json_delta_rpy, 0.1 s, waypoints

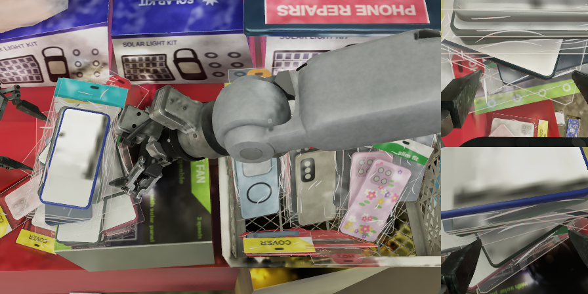R 430 170 428, 25 66 -71, 94 -35 0, 88. L 482 295 427, -21 -58 -79, -94 35 -1, 88. Camera 117 62 1123, 39 -8 -92, -21 -98 0

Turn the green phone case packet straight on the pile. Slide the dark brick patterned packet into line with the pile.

{"right": {"position": {"x": 0.3, "y": -8.2, "z": 0.0}, "rotation": {"roll": -0.5, "pitch": 0.1, "yaw": 0.2}}, "left": {"position": {"x": 1.6, "y": 7.8, "z": 0.0}, "rotation": {"roll": 2.8, "pitch": -0.8, "yaw": -0.2}}}
